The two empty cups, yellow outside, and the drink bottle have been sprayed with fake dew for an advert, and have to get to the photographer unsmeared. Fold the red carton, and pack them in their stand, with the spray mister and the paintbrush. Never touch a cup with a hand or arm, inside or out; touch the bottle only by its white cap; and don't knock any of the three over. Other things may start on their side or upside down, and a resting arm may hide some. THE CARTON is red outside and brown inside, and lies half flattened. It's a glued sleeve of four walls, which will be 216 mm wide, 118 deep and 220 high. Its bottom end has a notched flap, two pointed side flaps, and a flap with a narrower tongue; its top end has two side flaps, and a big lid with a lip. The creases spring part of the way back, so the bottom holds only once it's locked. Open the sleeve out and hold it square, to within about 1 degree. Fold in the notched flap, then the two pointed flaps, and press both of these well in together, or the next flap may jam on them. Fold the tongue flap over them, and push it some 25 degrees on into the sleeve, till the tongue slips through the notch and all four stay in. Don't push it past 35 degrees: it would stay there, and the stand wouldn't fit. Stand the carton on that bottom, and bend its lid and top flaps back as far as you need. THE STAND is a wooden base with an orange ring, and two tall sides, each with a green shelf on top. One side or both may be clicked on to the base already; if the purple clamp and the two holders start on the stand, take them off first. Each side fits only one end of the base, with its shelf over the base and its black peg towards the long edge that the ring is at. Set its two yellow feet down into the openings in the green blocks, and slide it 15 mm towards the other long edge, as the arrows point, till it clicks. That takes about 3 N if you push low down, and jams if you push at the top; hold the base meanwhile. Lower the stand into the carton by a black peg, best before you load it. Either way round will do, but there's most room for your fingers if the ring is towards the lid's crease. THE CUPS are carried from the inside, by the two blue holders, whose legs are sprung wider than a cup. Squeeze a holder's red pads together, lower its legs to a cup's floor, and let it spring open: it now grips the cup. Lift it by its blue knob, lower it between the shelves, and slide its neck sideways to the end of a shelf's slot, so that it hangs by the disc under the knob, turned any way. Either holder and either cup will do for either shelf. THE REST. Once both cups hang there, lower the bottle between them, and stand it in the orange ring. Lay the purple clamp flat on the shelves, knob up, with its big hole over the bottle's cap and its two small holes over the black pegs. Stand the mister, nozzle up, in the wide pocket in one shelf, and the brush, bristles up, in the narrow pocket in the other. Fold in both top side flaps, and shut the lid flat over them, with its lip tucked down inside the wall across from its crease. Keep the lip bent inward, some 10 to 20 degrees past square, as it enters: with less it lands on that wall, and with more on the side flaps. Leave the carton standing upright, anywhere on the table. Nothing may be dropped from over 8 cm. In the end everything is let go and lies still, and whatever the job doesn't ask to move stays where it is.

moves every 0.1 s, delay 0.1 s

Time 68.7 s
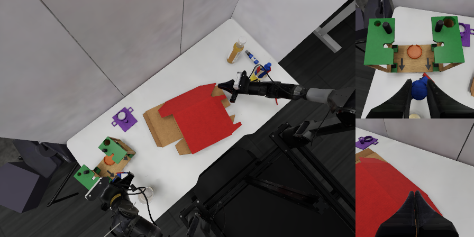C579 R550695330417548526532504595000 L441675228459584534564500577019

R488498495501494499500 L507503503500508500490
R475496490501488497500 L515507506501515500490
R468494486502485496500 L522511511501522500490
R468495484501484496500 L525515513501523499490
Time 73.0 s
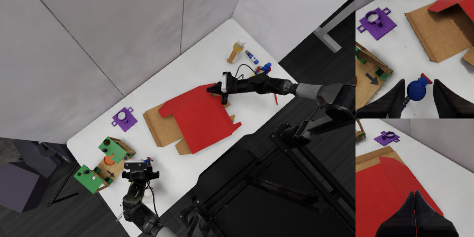C579 R536693324415553508510500600000 L465696244502583556600499498038

L498473485500496501500
L499476486501493501500
L500487490503488502508
L501495493504484502508
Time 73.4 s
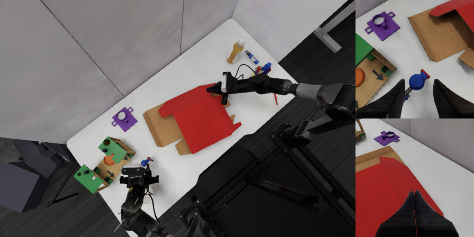C579 R536693324415553508510500600000 L465689240499582557600500502040

L501503495505480503517
L498505497506477504514
L498506498507477504520
L498506498508477504515
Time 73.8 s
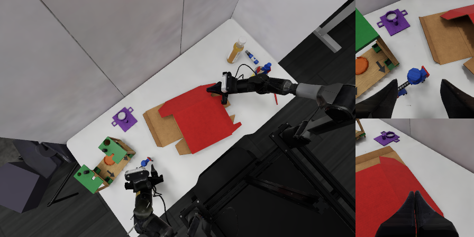C579 R536693324415553508510500600000 L466690238487580559598502519058

L498506497509477504520
L498506496509477504514
L498505495509477504518
L497504494508479504513
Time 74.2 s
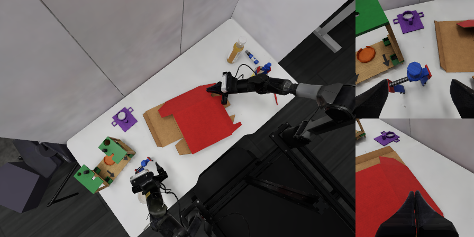C579 R536693324415553508510500600000 L468695237468574559590503544087

L496501495507483503506
L496500495506486503500
L497500494506487503500
L497500494506486503500
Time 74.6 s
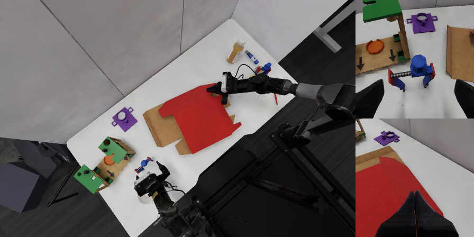C579 R536693324415553508510500600000 L468697236458570557581502558096

L497500494506488503500
L497498495505489502500
L496496497504493502500
L496495498503495502500
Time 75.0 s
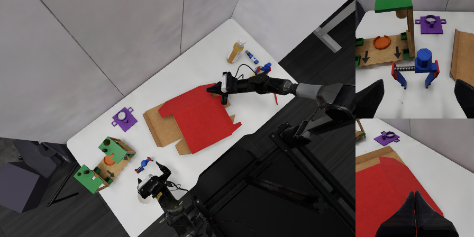C579 R536693324415553508510500600000 L468699234450567555574501567096

L497495499502497502500
L497495500
L497495500
L497495500
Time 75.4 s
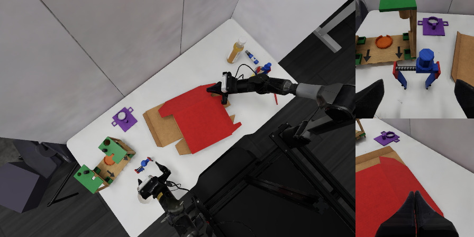C579 R536693324415553508510500600000 L468699234448566554571499570096

L498496500
L498497500
L499498500
hold
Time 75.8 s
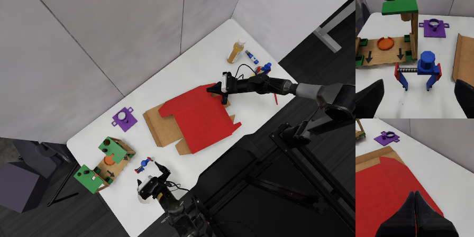C579 R536693324415553508510500600000 L468698233446565554571500570096

hold
hold
hold
L499500501
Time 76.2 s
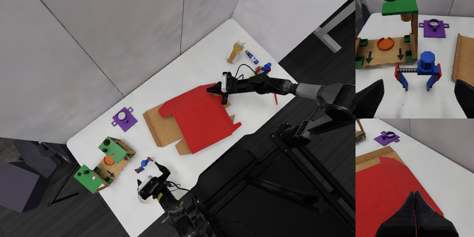C579 R536693324415553508510500600000 L467698233446565554571500570096

L498501501
L497503502
L495505503499499500500
L494508505
L494509507
L493512509
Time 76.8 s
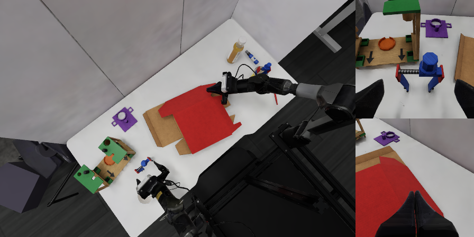C579 R536693324415553508510500600000 L466698234445565553570500571096

L491514510501501501500
L491514512
L492513512502502500500
L493513509
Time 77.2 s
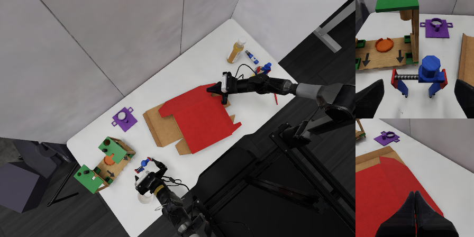C579 R536693324415553508510500600000 L464703237445564554571501571096

L495509506
L494506505
L494506505
L494507506
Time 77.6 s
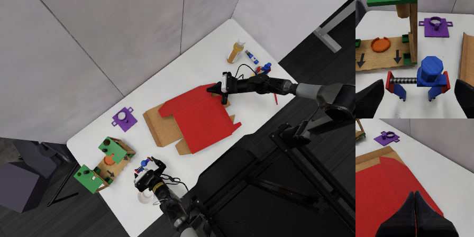C579 R536693324415553508510500600000 L462706239446564554571500570096

L494507505
L494506505
L495506505
L496504504
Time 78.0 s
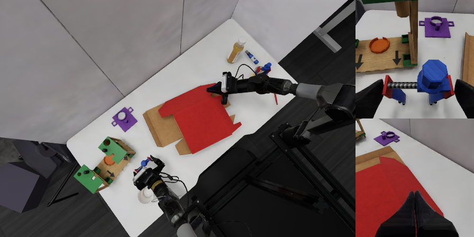C579 R536693324415553508510500600000 L461707241446564554571500570096

L497503502
L498502501
L499502501
L499502501
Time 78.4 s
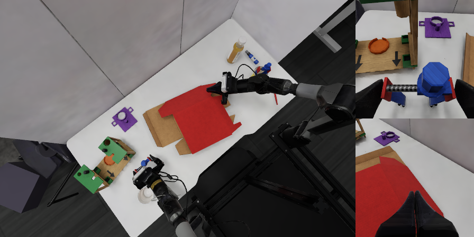C579 R536693324415553508510500600000 L460708241446564554571500570096

L499502501
L499501500500500499460
L499501500500501500460
L500501500500501500460
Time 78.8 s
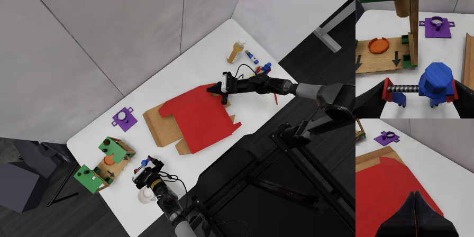C579 R536693324415553508510500600000 L460708241446564555571500570072

L500501500500500500460
L500501500500500500460
L500501500500500500460
L501501499500500499460
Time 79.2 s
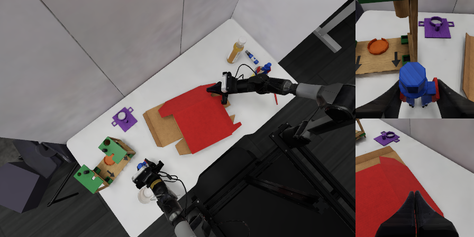C579 R536693324415553508510500600000 L460708242446564555572500570043

L501501499500500499460
hold
hold
hold
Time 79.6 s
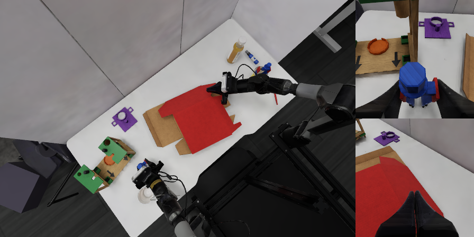C579 R536693324415553508510500600000 L460708242446564555571500570043

hold
L501496499
L500491499
L498477493499498500490
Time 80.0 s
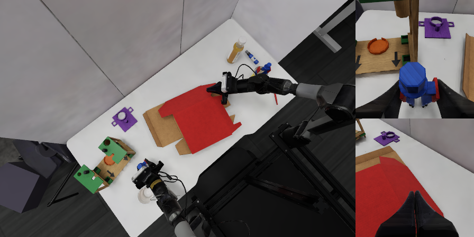C579 R536693324415553508510500600000 L460708241447565555571499570043

L495463488500496501490
L493451477501493501490
L493446469501490501490
L495449464501489501490
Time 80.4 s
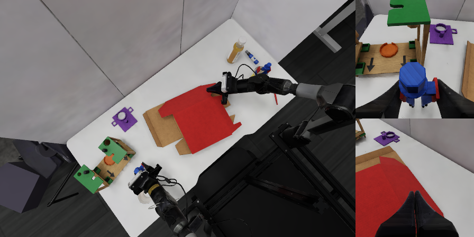C579 R536693324415553508510500600000 L459699238445565553568499573043

L498454462501489500490
L502467460500488500490
L505478461499489500490
L505487471500492500490
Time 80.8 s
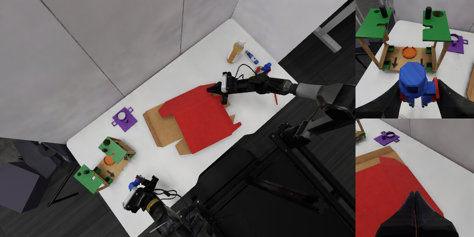C579 R536693324415553508510500600000 L457683224437564544556498583043

L505494475499493501490
L506498477499494501490
L507501478499494500490
L507502480499495500490
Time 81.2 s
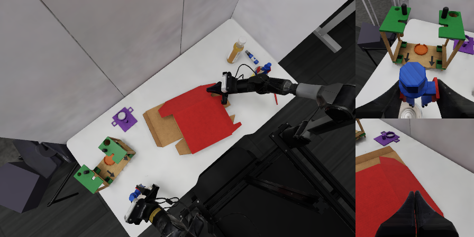C579 R536693324415553508510500600000 L459681215434564538549499587043

L506501484500496500490
L505501489
L504501492500498501490
L504500493
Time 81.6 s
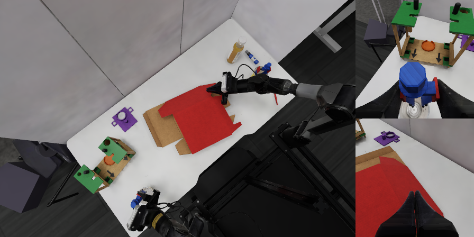C579 R536693324415553508510500600000 L460682210432565534544499590043

L504500492500498500490
L504500491499498500490
L504501493
L503501495
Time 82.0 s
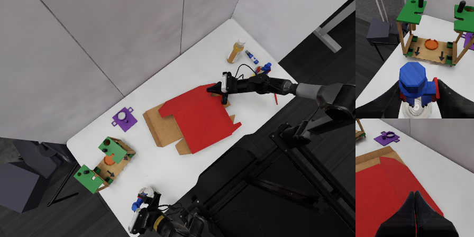C579 R536693324415553508510500600000 L461683207431565532541499591043

L503500498
L502499500
L502498500
L502499500
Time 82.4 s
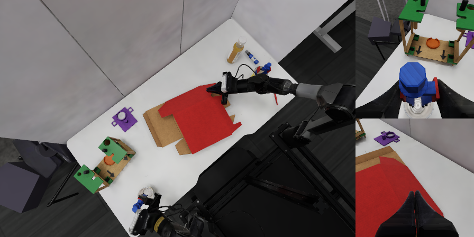C579 R536693324415553508510500600000 L461683206431565531541499591043

L501499501
L501499501
hold
hold
hold
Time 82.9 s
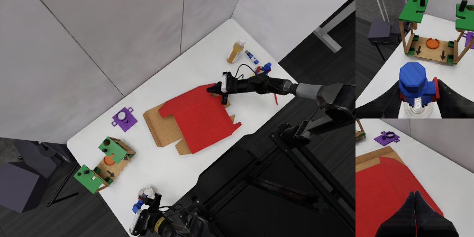C579 R536693324415553508510500600000 L461683206431565532541499591043

hold
L501503500
L501506500
L501514501500500501490
L500520502
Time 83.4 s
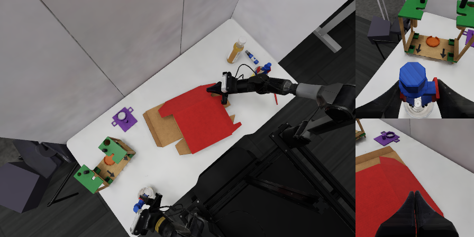C579 R536693324415553508510500600000 L462684206432566531541499591043

L499525502501500503490
L497527502501501504490
L497528502501501503490
L496525503
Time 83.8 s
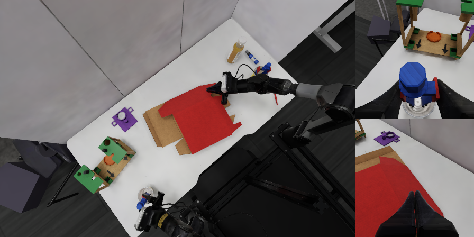C579 R536693324415553508510500600000 L463693205430564532541500591043

L496518502
L496514502
L497513502
L497512502
